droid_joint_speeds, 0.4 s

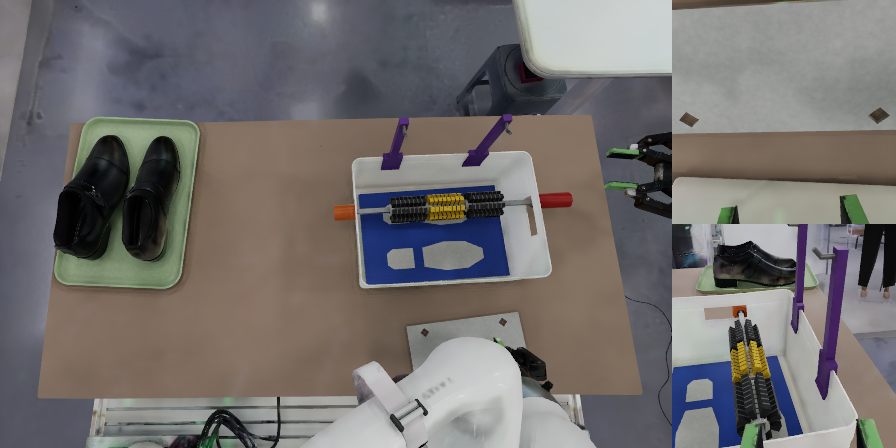R joints -58 18 27 -115 62 86 -136, 538 -458 224, 18 97 -19, 98 -17 8, 50. L joints -68 24 -7 -98 31 128 82, 257 -246 123, 39 -8 -92, -10 99 -12, 50. Camera 305 3 847, 23 -1 -97, -2 -100 0

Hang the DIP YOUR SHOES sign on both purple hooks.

[0.00, 0.00, 0.00, 0.00, 0.00, 0.00, 0.00, 0.40, 0.08, 0.26, 0.02, 0.24, -0.05, -0.09, 0.17, 0.39]
